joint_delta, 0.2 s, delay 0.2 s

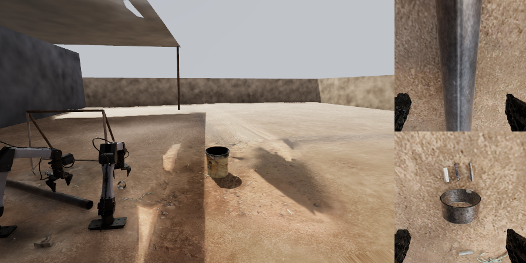R joints 1 114 100 -72 -3 -20, 392 -282 116, 5 6 -100, 34 -94 -4, 94. L joints -39 107 90 -72 1 -101, 274 80 115, -1 -1 -100, 88 -48 0, 93. Camera -1023 -695 785, 97 -12 -23, -12 -99 0

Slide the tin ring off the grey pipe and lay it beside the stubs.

R495488524453503499500 L590420491408499598501
